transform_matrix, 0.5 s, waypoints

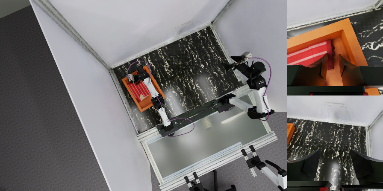R 331 -285 361, 93 19 -30, 19 -98 -3, 84. L 550 441 39, 16 81 -56, 97 -22 -4, 29. Camera 289 420 1354, 7 -2 -100, -42 -91 -1
right matrix: 0.301 0.188 0.935 0.331 0.026 -0.982 0.189 -0.285 0.953 -0.033 -0.301 0.361; gripper: 0.084
left matrix: 0.156 0.974 0.163 0.550 0.542 -0.223 0.810 0.441 0.826 -0.038 -0.563 0.039; gripper: 0.029

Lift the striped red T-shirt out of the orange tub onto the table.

right matrix: 0.301 0.188 0.935 0.331 0.026 -0.982 0.189 -0.285 0.953 -0.033 -0.300 0.361
left matrix: 0.149 0.974 0.170 0.552 0.534 -0.224 0.815 0.442 0.832 -0.030 -0.554 0.042; gripper: 0.030
